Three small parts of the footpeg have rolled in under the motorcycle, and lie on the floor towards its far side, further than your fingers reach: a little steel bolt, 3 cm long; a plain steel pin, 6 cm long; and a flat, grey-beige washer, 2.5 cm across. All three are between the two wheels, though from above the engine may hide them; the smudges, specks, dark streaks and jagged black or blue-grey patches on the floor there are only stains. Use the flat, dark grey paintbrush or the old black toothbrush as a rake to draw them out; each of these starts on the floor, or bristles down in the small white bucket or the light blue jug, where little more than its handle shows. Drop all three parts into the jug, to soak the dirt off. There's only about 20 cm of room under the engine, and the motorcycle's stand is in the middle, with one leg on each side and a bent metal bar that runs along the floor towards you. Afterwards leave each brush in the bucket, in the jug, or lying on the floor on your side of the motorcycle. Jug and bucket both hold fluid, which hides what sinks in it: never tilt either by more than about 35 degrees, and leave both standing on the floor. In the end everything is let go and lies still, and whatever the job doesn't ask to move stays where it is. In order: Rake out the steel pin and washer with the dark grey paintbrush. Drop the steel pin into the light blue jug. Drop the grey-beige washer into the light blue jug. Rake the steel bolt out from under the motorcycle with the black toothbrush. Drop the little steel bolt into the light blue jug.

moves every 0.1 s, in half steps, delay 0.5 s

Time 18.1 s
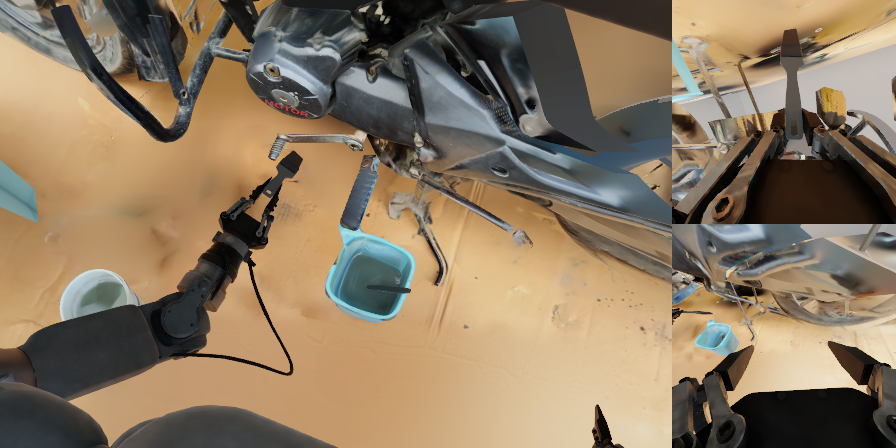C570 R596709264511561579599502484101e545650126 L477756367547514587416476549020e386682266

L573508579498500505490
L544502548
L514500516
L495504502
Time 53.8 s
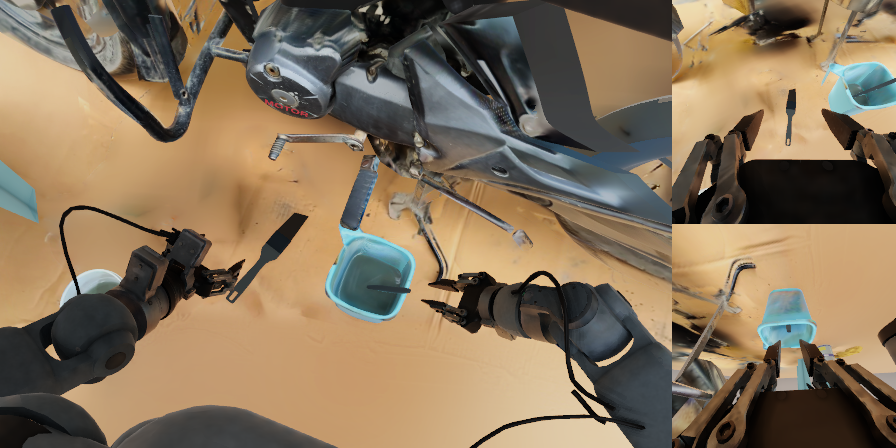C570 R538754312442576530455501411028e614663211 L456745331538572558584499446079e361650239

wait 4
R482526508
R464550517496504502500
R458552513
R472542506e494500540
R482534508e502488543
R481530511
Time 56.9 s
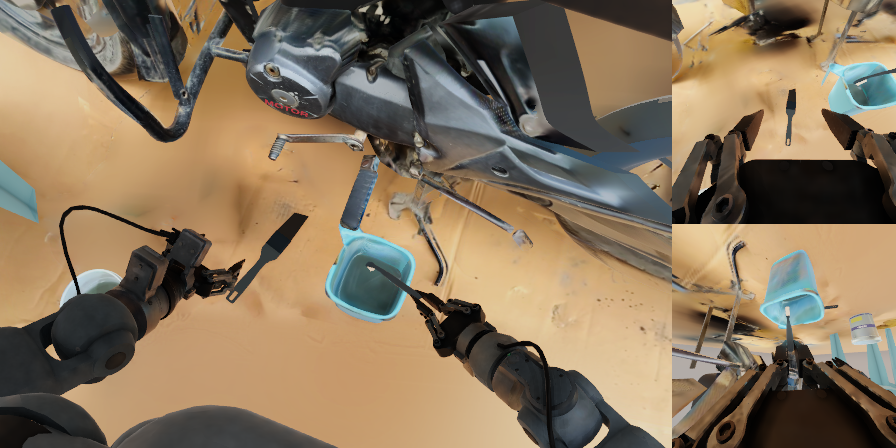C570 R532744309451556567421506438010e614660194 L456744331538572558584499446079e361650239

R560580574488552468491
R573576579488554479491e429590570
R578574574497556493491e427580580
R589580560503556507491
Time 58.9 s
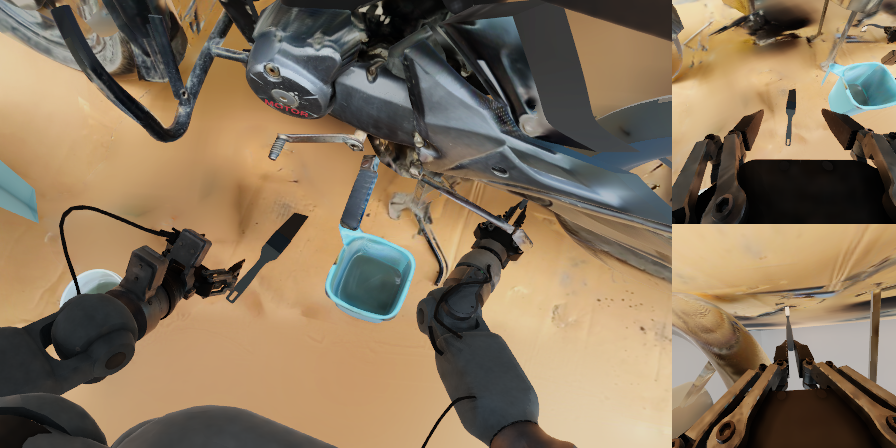C570 R590776359557531576420498560010e563698232 L456744331538572558584499446079e361650239

R546510562504504500491
R543514551501504502491
R530524517493504503491
R515524495492502502491
R503504503
R493498494
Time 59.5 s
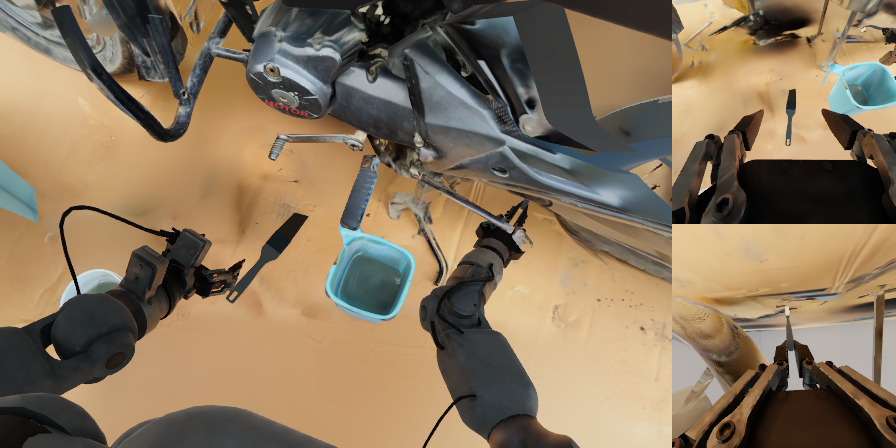C570 R592778362557531576420497561010e561697236 L456744331538572558584499446079e361650239

R484496483
R474498481499498503491
R467500485
R467494480499496503491
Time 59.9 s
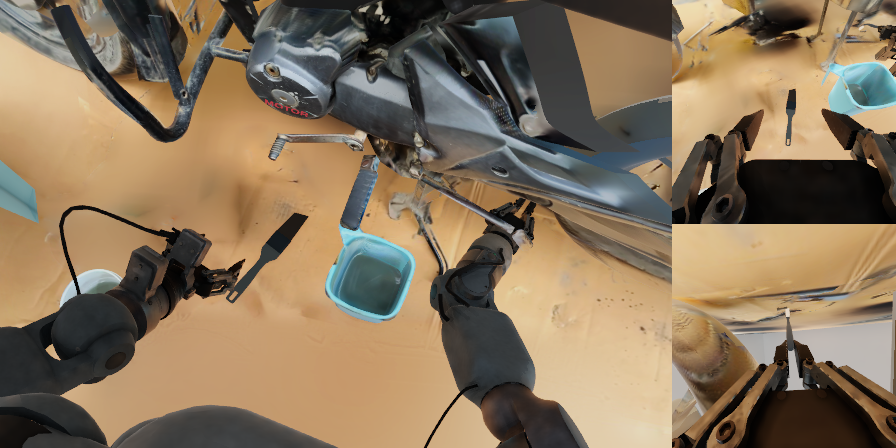C570 R597781366558533575422497562010e558694244 L456744331538572558584499446079e361650239

R471494469496496502491
R475494461496496502491e538504454
R470492463497496503491e537502457
R467490462497496503491
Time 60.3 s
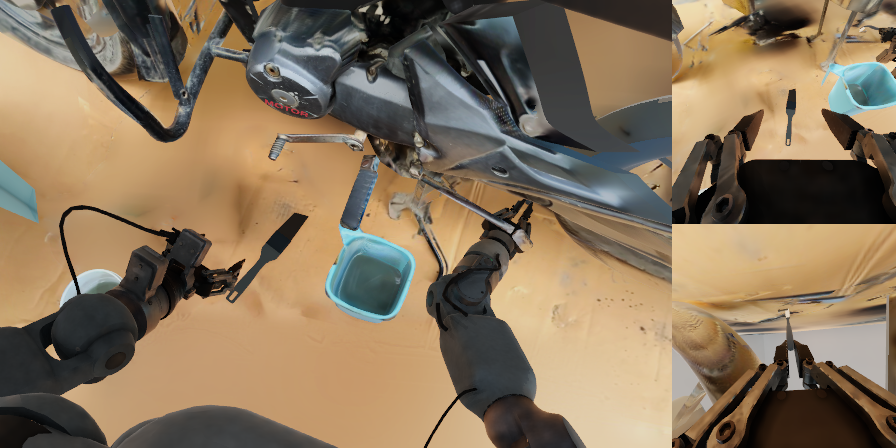C570 R595781363558534574422497562010e560696240 L456744331538572558584499446079e361650239

R468490460497496503491
R478494477
R489496494
R495496504
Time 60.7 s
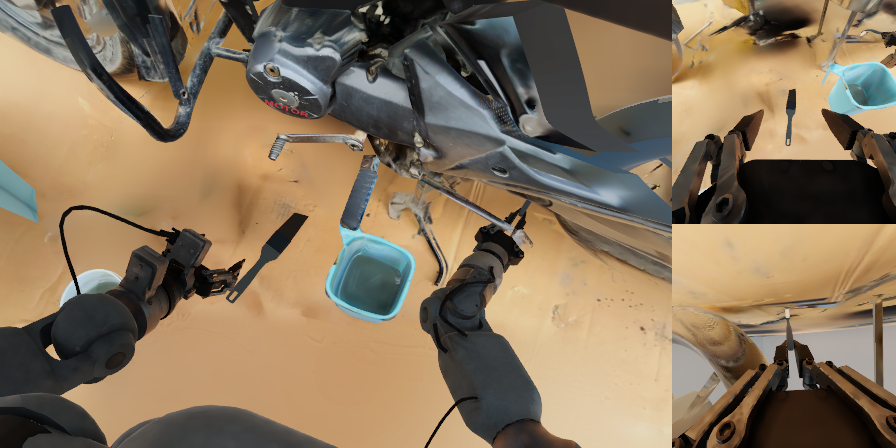C570 R590781356556537574421498561010e564697232 L456744331538572558584499446079e361650239

R497496503
R498498501
hold
hold
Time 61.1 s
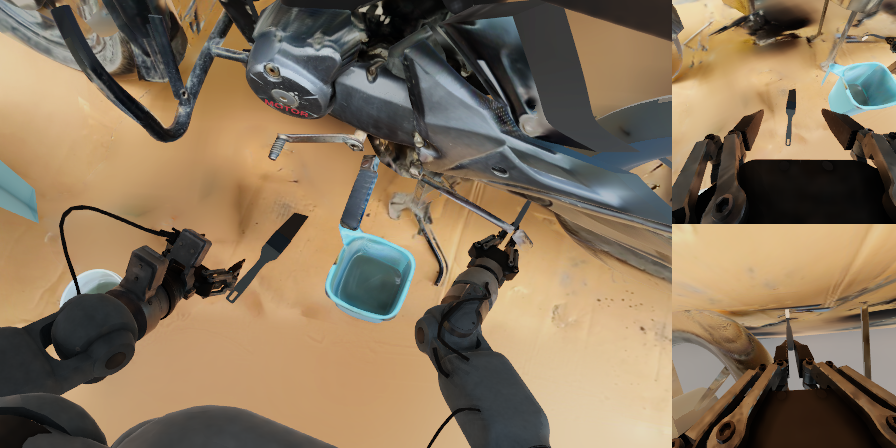C570 R586780350554539575420498559010e569698225 L456744331538572558584499446079e361650239

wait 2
R503490503505504498491
R507484506511508495491
R525492530510514493491
R545500554506520495491
R554500561501518497491
R552504551496514502491
R540516526492508506491
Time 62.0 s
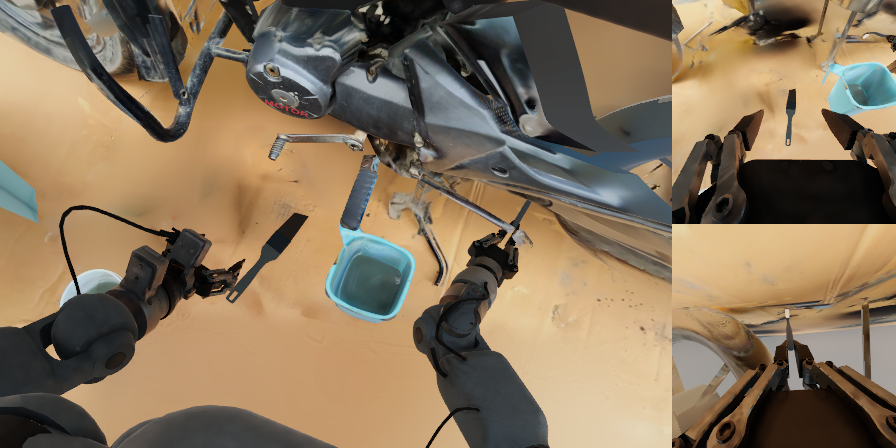C570 R586778351556536575420497560010e567698226 L456744331538572558584499446079e361650239

R524520513489502509491
R512514501492502506491
R509502500
R497498488
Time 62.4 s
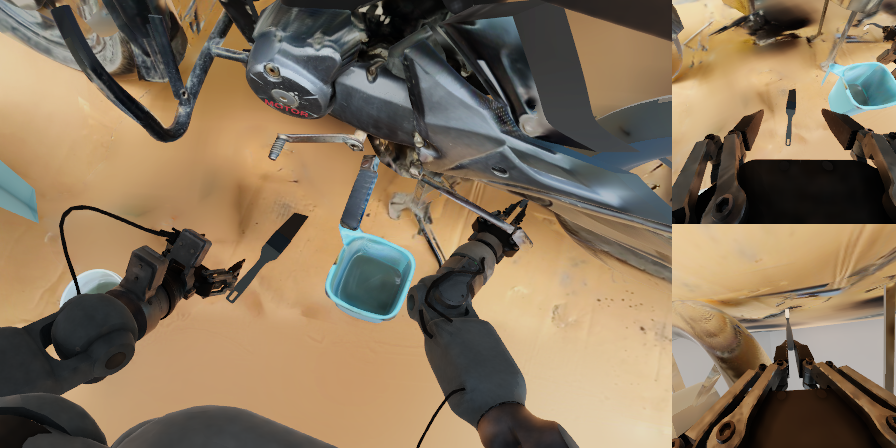C570 R592777361564532570427496568010e559696239 L456744331538572558584499446079e361650239

R491500476
R487502466499500503491
R483502464e532506463
R483496464499498503491e533504463
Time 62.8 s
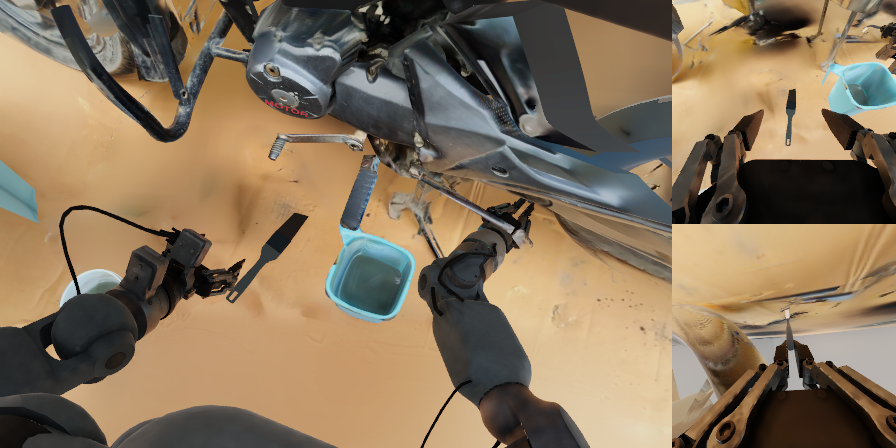C570 R596780363564539567429497570010e559695243 L456744331538572558584499446079e361650239

R479496463
R479498459497498503491
R476498458495500504491
R482492460496500506491
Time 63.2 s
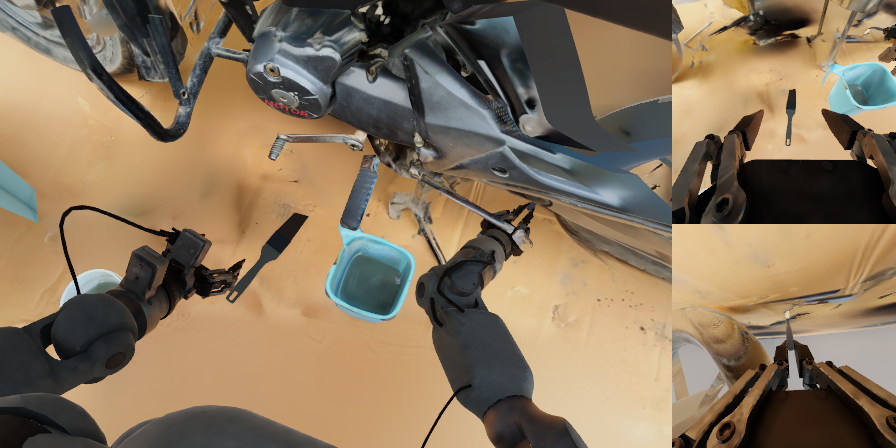C570 R595780358564540566430497571010e561696239 L456744331538572558584499446079e361650239

R481492463496498506491
R489496476
R492500493e510496498
R496500500e507496506
